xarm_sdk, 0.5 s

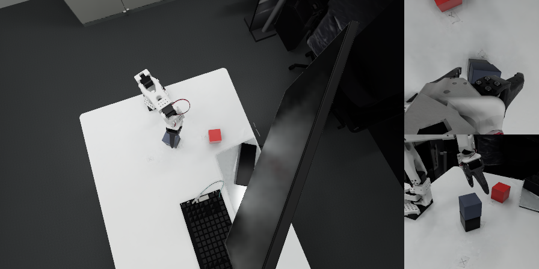R 188 43 117, 16 4 -99, 79 -61 10, 77. Camera 383 61 871, -20 8 -98, 37 93 0
arm.set_servo_cartesian([187.9, 42.8, 117.0, 174.2, -7.5, 53.0])
arm.set_gripper_position(572)

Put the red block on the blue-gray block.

arm.set_servo_cartesian([203.3, 107.3, 99.5, 173.9, -8.9, 63.7])
arm.set_gripper_position(575)
